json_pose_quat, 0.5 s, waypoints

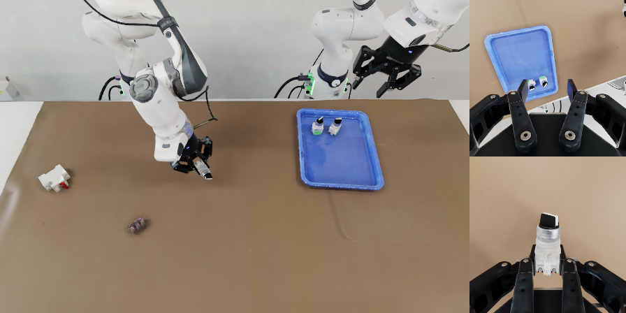R 516 -117 88, -1 29 -96, 53 -81 -25, 29. L 479 304 360, -9 -22 -97, -25 -94 23, 60. Camera 1040 -33 875, -58 2 -81, 3 100 0
{"right": {"position": [0.516, -0.117, 0.088], "rotation": [0.141, -0.951, -0.275, -0.033], "gripper": 0.029}, "left": {"position": [0.479, 0.304, 0.360], "rotation": [0.115, 0.984, -0.130, -0.032], "gripper": 0.060}}

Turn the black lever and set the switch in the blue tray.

{"right": {"position": [0.493, -0.097, 0.118], "rotation": [0.220, -0.882, -0.408, -0.084], "gripper": 0.000}, "left": {"position": [0.455, 0.224, 0.341], "rotation": [0.173, 0.965, -0.196, 0.014], "gripper": 0.047}}
